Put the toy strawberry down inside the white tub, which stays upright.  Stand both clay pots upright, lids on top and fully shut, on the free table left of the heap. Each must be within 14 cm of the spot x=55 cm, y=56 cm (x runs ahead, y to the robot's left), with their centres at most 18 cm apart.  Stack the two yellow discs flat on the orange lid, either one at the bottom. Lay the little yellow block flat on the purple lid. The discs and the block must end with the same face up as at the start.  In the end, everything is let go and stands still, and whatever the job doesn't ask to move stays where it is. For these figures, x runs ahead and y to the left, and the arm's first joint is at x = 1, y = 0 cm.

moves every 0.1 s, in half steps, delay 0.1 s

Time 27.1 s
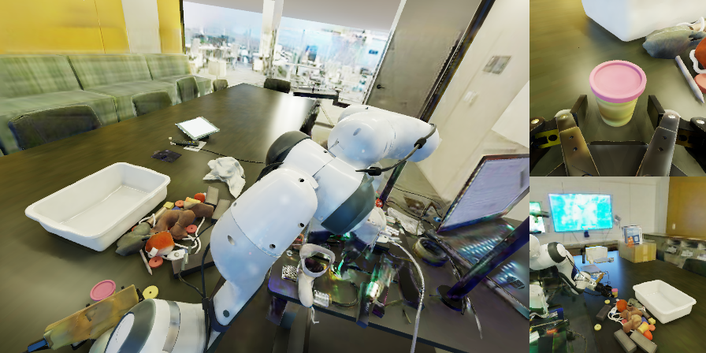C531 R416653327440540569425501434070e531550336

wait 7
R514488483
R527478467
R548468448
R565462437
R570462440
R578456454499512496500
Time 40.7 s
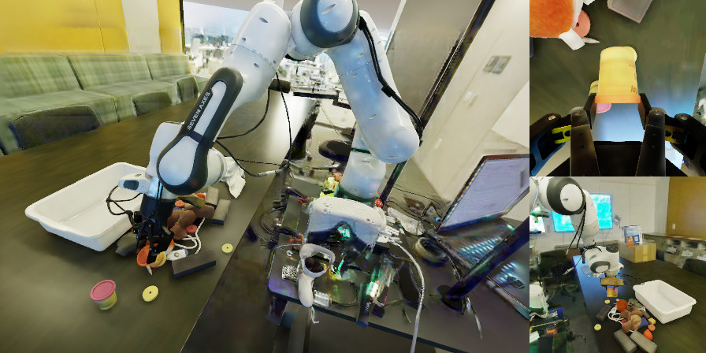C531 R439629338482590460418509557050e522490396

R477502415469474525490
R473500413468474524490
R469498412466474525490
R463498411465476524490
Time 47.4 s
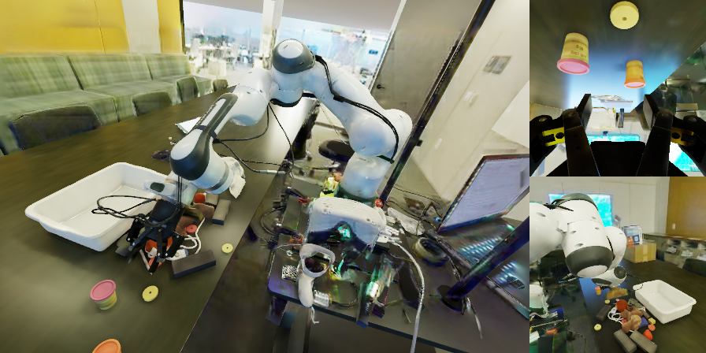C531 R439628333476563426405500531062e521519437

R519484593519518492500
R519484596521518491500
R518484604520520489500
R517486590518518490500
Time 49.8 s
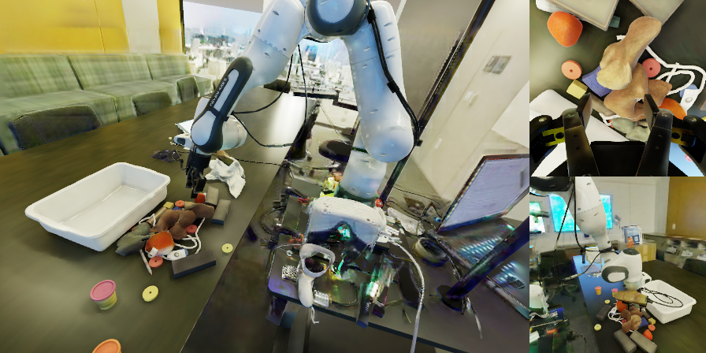C531 R448628412481598488449501586062e533480406

R499536578511532476500
R498544577511530476500
R494546572509528477500
R492540556509522482500
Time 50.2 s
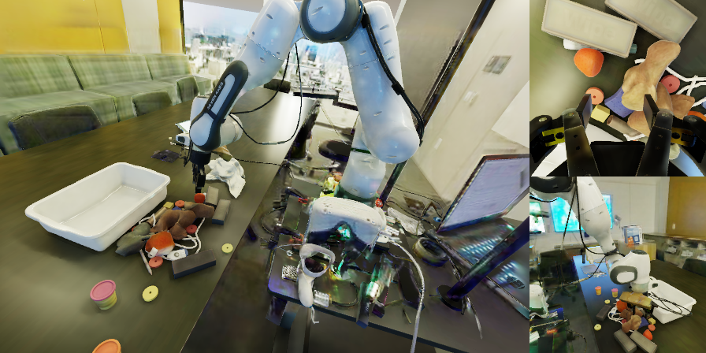C531 R450631424491599495462502592062e530482403

R491538546507516486500
R492536538507512489500
R494534533505510491500
R494530531504508492500e479528512
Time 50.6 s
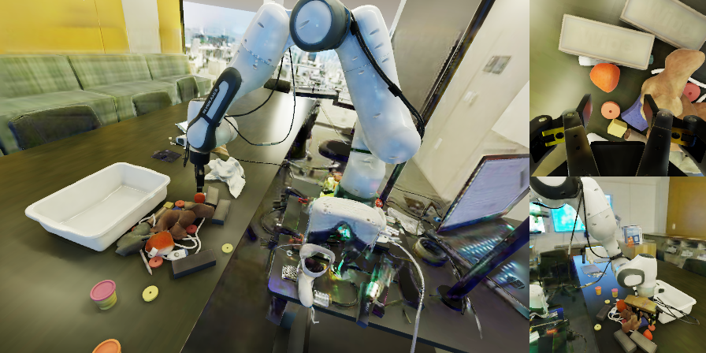C531 R450636431497600497468502595062e526486403

R493526524505506493500
R494524518503506495500
R495526512502504496500
R496526511
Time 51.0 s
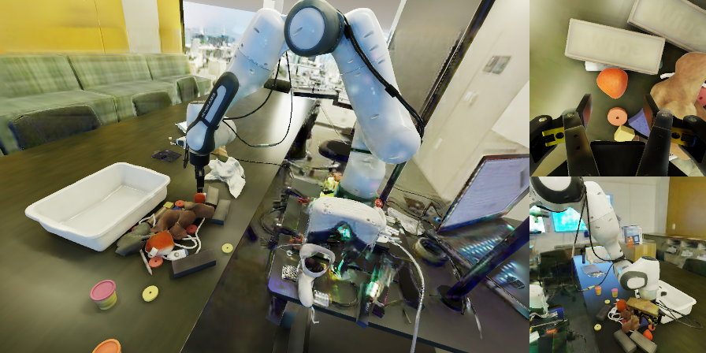C531 R450638433498600498470501595062e524489404

R496528511
R495526509
R492520506
R491516505
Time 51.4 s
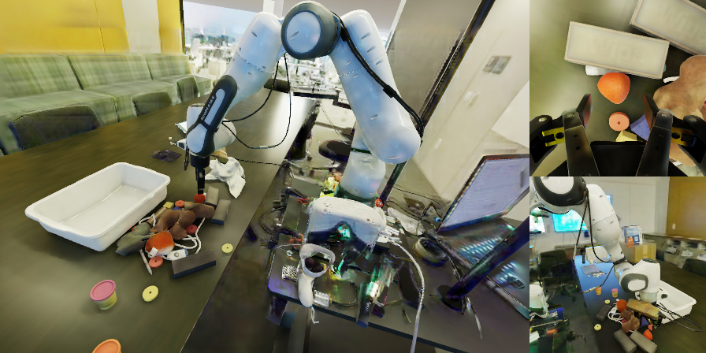C531 R450641434500600498470501595062e523491405

R491512505
R493510504
R493510504
R493510504
R494508502
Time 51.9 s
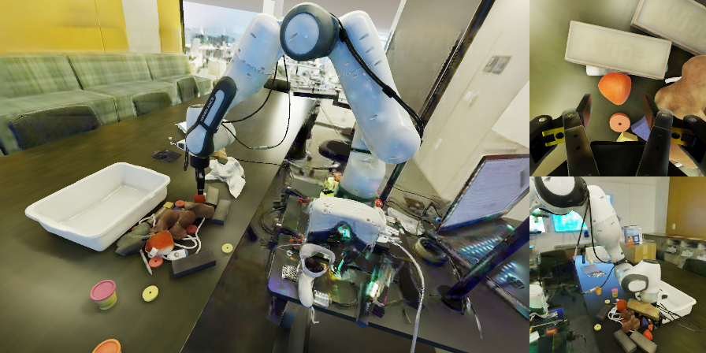C531 R450642434500600499470501595062e522491405

R496506501
R497504500
hold
hold
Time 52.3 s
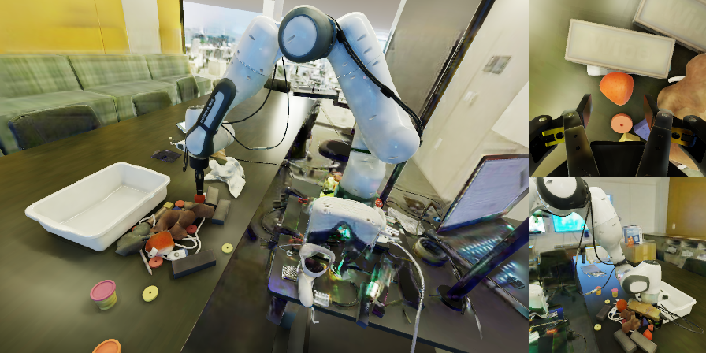C531 R449643435500600499471501596062e522492406

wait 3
R502510499
R502522499
R500534500
R498542501
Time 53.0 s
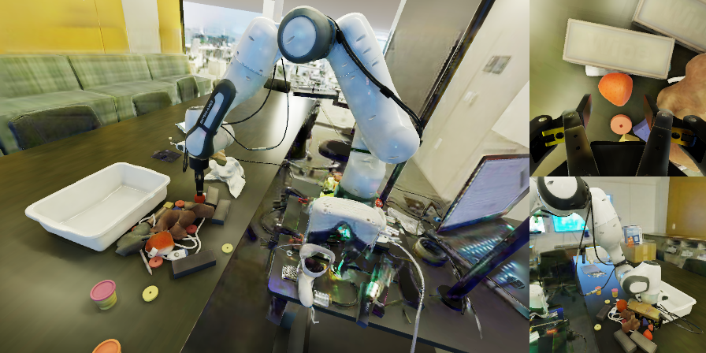C531 R450644434501600498471502596062e521494406

R495546504
R494544505
R493534504
R493528504
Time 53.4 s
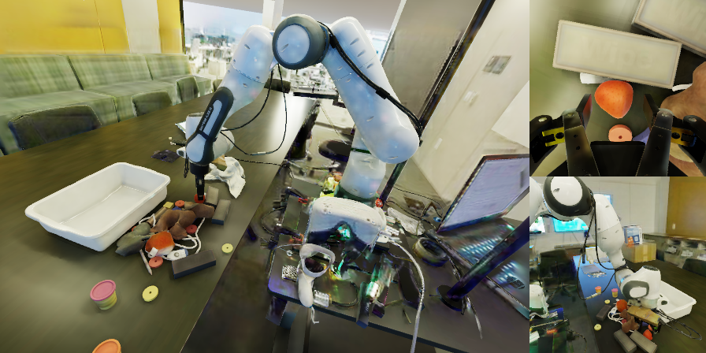C531 R450650434501600498471502596062e519497407

R491524502
R491522502
R493520504
R493520504
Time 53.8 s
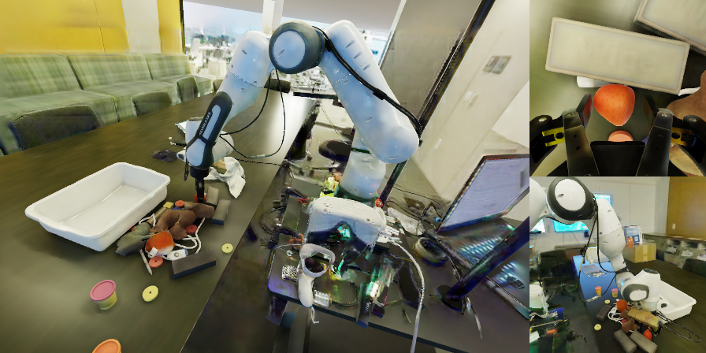C531 R450653434501600499471502596062e517499407

R493522504
R493522504
R494516502
R494512502
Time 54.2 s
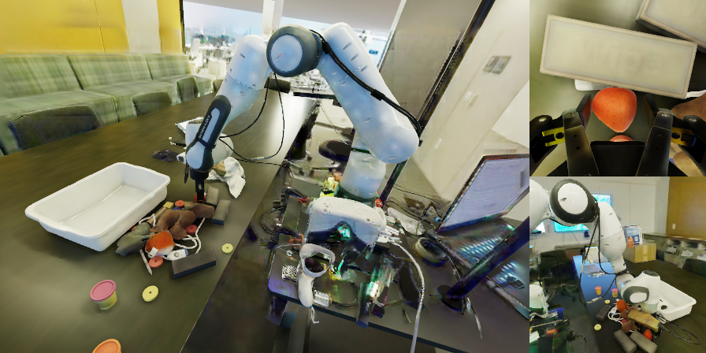C531 R450655434502600499471502596062e516501408

R494506502
R494504502
R494502502
R494502502
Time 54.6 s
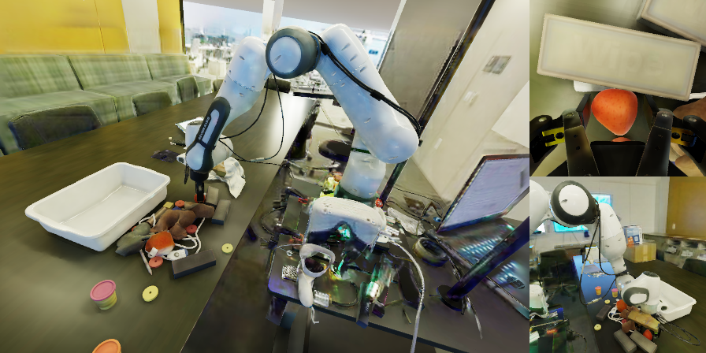C531 R450656434501600499471502596062e516502408

R496502501
hold
hold
hold
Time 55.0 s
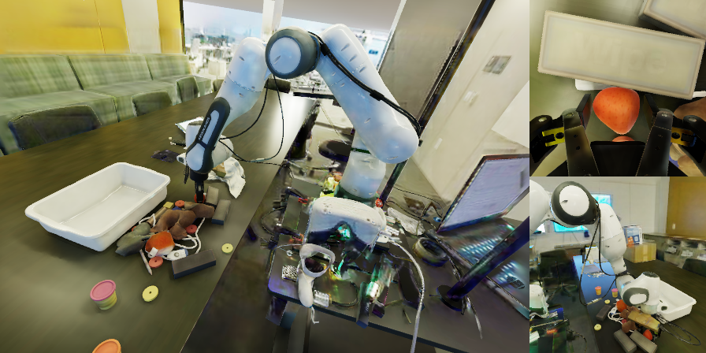C531 R449657435500600499472501596062e516502408

hold
hold
R501500502500498500460
R501500502500500500460
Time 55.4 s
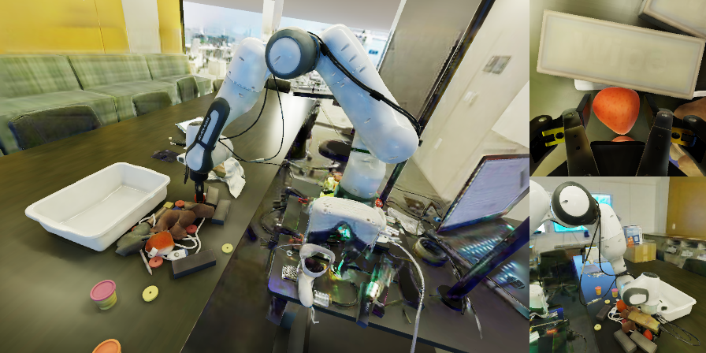C531 R449657434500600499472501596060e516502408

R501500502500500500460
R501500502500500500460
R503500500500500500460
R503500500500500500460
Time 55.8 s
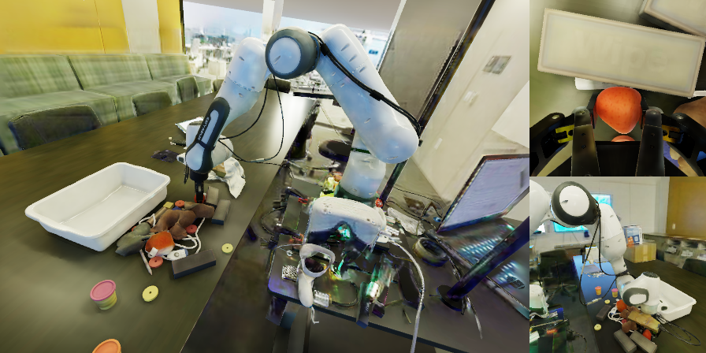C531 R449656435500600499472501596045e516502408

R496484498500500500460
R491468495
R477436488
R465406482500502500490
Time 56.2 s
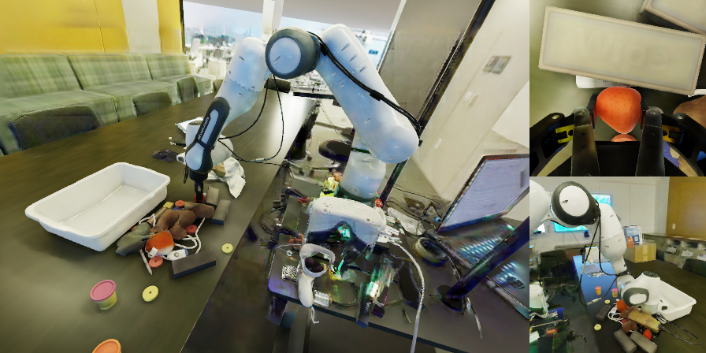C531 R448656435499600499471501596045e516501407

R454374476500506500490
R449354472499510498490
R442362470500514497490
R436378470500516497490
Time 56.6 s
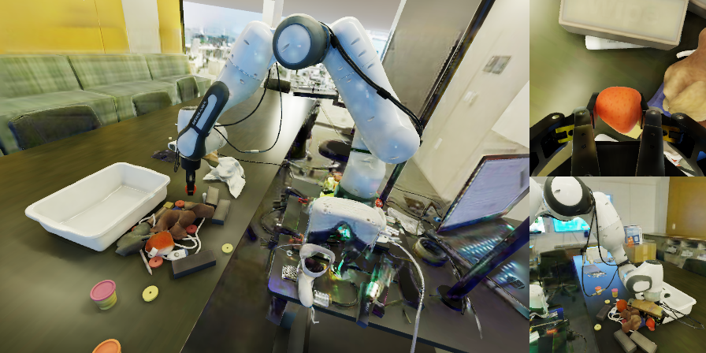C531 R437639432495600498473501596045e520495404

R436410472500516497490
R438436475502518496490
R438458478502518496490
R435470481502518496490
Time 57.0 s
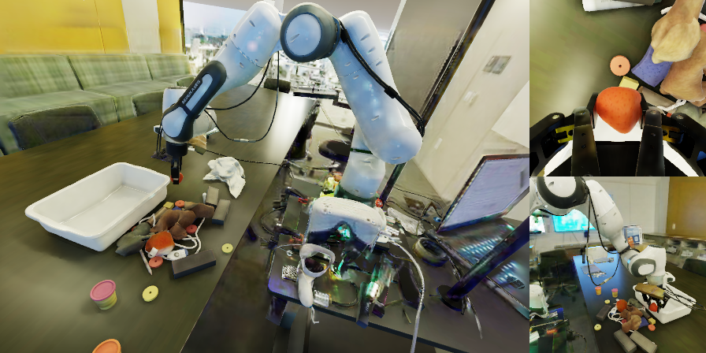C531 R427627428493600497478502597045e521492402

R428480481503516497490
R422488481503516497490
R419496481503518497490
R417500480503518497490
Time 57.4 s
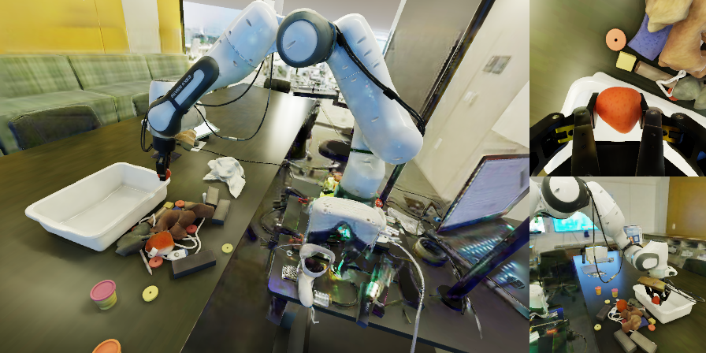C531 R417623424491599496484502599045e519495400

R417510480503518497490
R415518479503518497490
R425532481503518497490
R433542485503518497490
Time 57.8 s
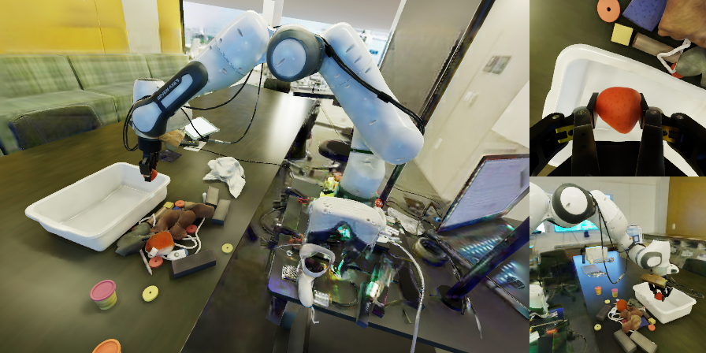C531 R404625420488599497491502600045e514504399

R450548489504518499490
R460548492504518499490
R469546494504516499490
R473542496503516500490
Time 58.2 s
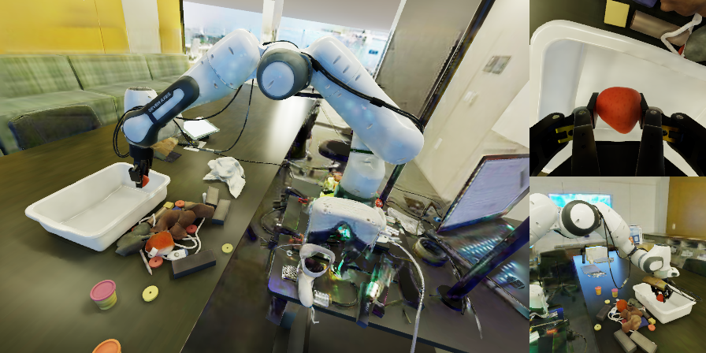C531 R399631419488599497496502600045e510512399

R479542497504516502490
R480542498505518503490
R483542498505514503490
R486542499504512502490
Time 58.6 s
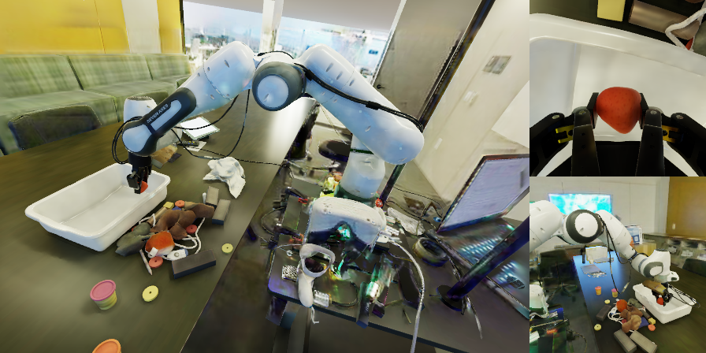C531 R397638419486599498501503600045e508518398

R487542497504510502490
R489542499506508501490
R489542499506506501490
R489540499504506499490
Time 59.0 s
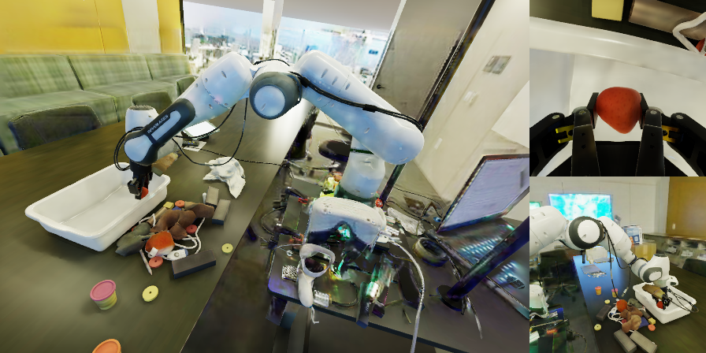C531 R397645419486599498503502600045e507523398

R489530499503506500490
R489524499503506500490
R489520499503506500490
R490518500503506500490
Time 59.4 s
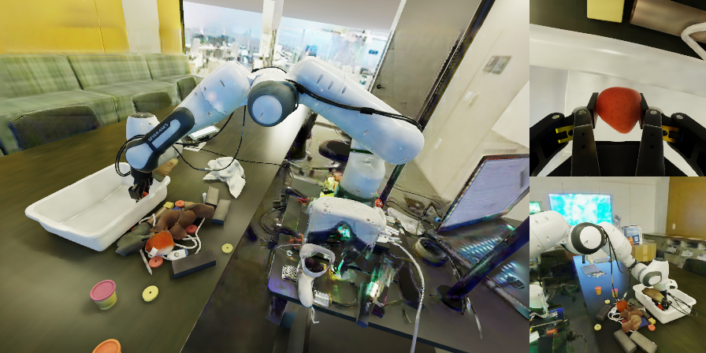C531 R397650418486599498503502600045e506528398

R490516500503506500490
R490516500503506500490
R490518500503506500490
R490514500503506500490
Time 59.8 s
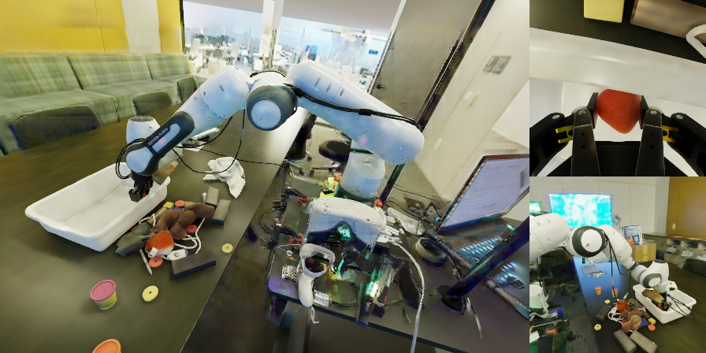C531 R397653418486599498503502600045e506530398

R491510502503506500490
R491504502503506500490
R491500502503506500490
R491498502503506500490
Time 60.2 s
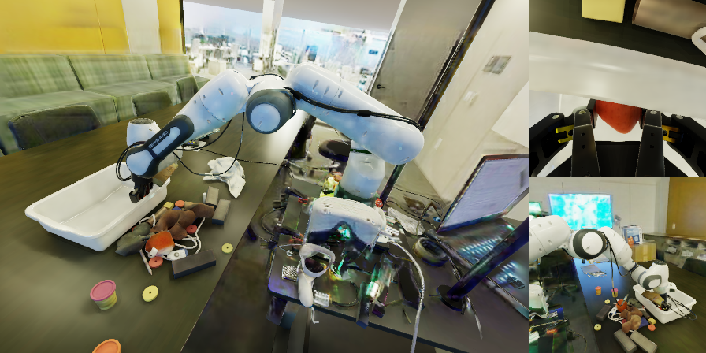C531 R396655418486599499504502600045e506532398

R493498501503506500490
hold
hold
hold
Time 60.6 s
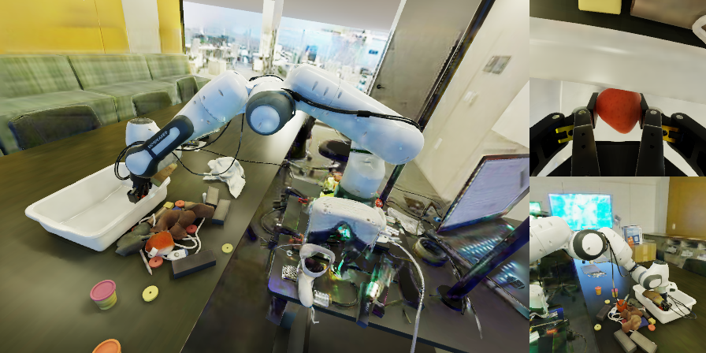C531 R395655419485599499506502600045e506533398

R504500499
R504498499
R504498502
R504498502
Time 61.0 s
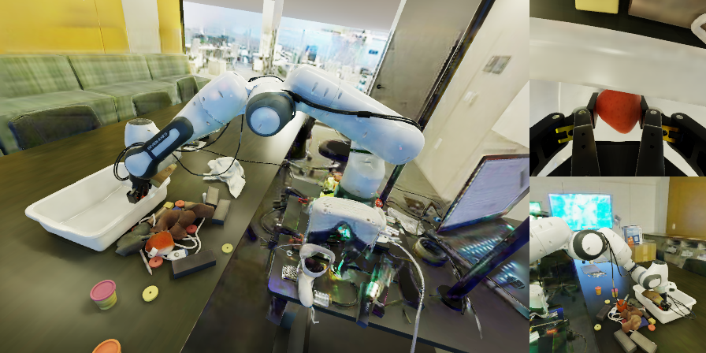C531 R395655418485599500507501600045e506533398

R504498502
R504498502
R504498499
R504498499
R504498499499500498517
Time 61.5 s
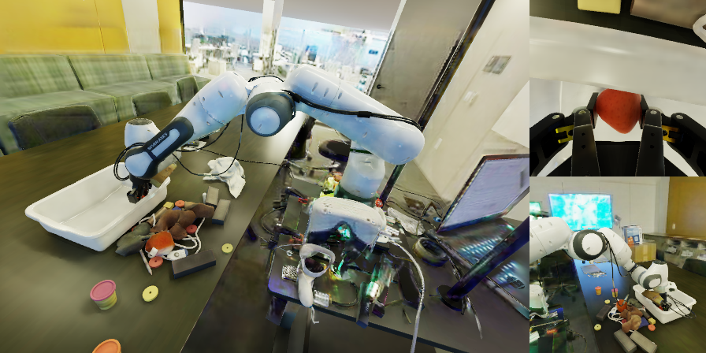C531 R395655419485599500506500600045e506533398

R504498499500500500517
R503498500500500500517
R503498500500500500511
hold
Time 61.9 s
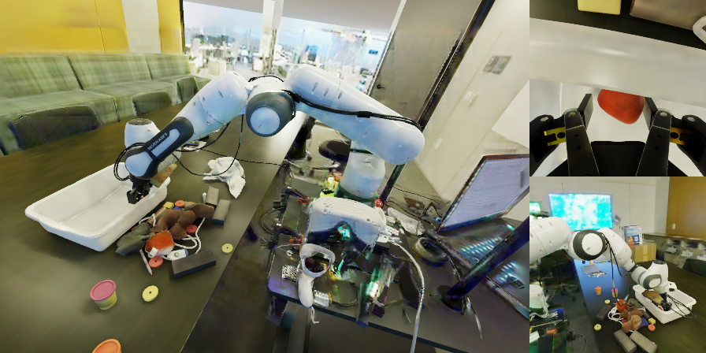C531 R395655419486599500506500600061e506533398

hold
hold
hold
hold
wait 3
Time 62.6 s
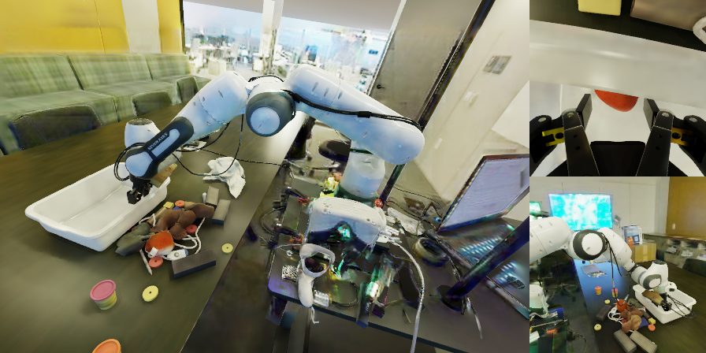C531 R395655419486599500506500600062e506533398

hold
hold
hold
hold
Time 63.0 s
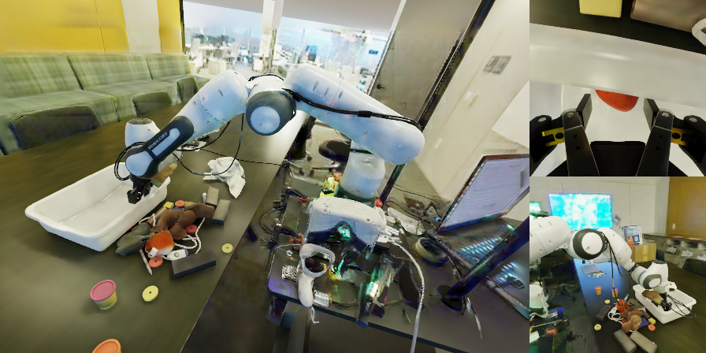C531 R396654419486599500506500600062e506532398

hold
R500478497
R503456497
R510418497
R517388496
R533366496
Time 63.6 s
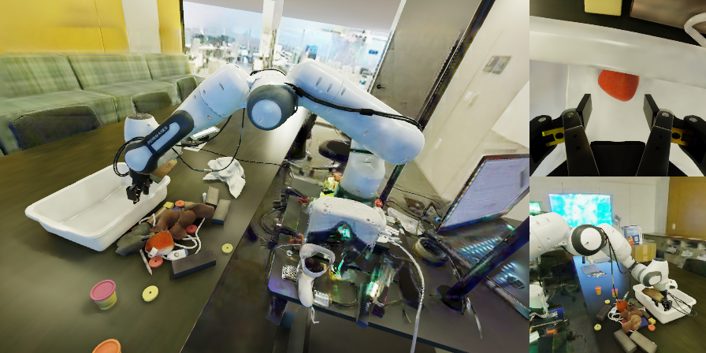C531 R395649419485599500507501600062e507527397

R548354499500500500500
R568368501500502500478
R585386503501502502478
R598424505501502502481
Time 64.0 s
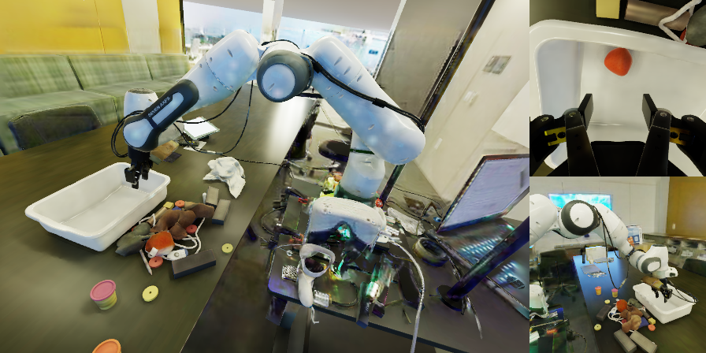C531 R400626419483599500509501600049e512508396

R602454507501500504491
R602480507501500504500
R600492508502500506500
R594498508501500507500
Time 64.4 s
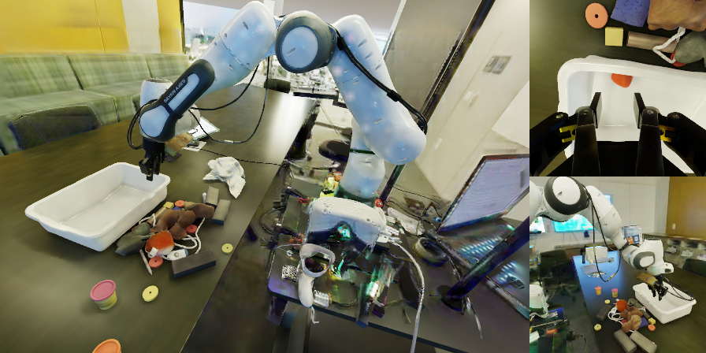C531 R412621420483598501511501599040e519495395

R589500507501500507500
R569508505499500508500
R549518503499500508500
R523526502499500511500
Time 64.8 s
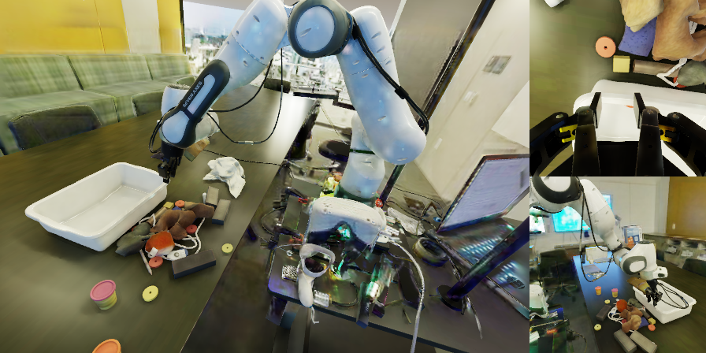C531 R425624422481598503513500599040e524488395

R504532502499502511500
R489536506499502511500
R480540511500502510500
R473548514499500508500
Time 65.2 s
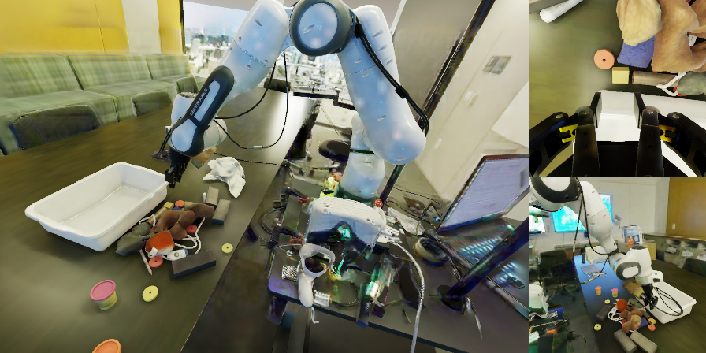C531 R429628420478597503515500599040e524488395

R469552515499500508500
R466554515501500507500
R459554516501500507500
R453556515499498506500
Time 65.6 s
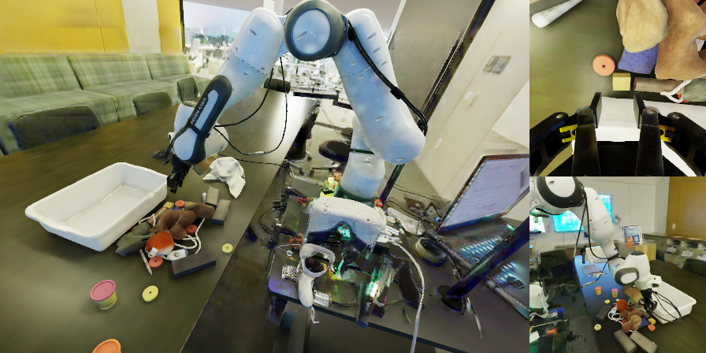C531 R430634421477597504516500599040e522491396

R449556513499498506500
R451544517499498506500
R451542517499498506500
R454538517499498506500
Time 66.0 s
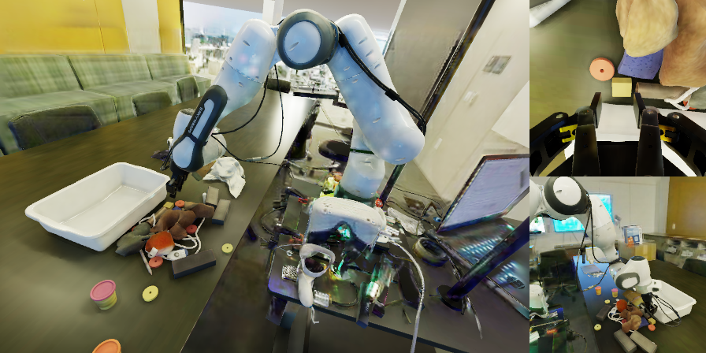C531 R429640421477597504516500599040e518495397

R456536516498498507500
R457532514498498507500
R460530515499500506500
R460530515499500506500
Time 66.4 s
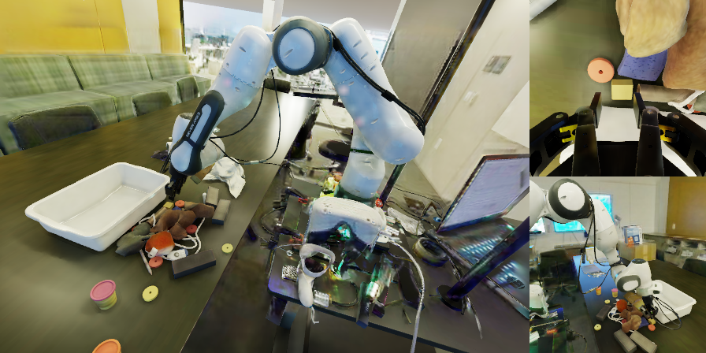C531 R427643421477597504516500599040e517498397

R459530513499498506500
R459532513499498506500
R462530513499498506500
R465524514499500506500
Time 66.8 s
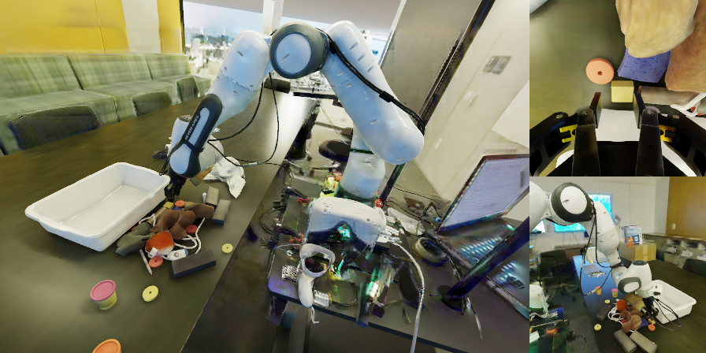C531 R427645421477597504516500599040e516500398

R465518514499500506500
R466514512499500506500
R466512512499500506500
R467512514499500506500
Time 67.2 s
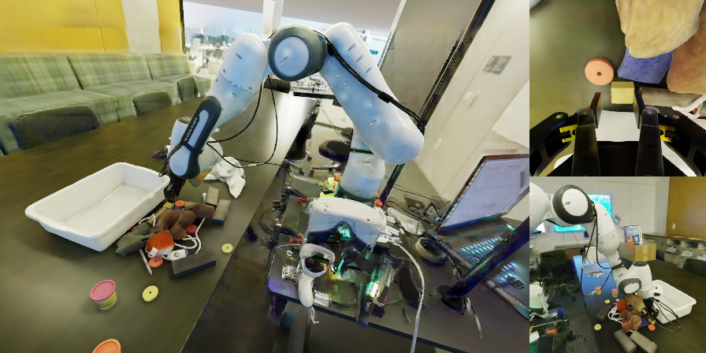C531 R426646421477597504516500599040e515502398

R470512511
R476508509
R483504504
R490500500
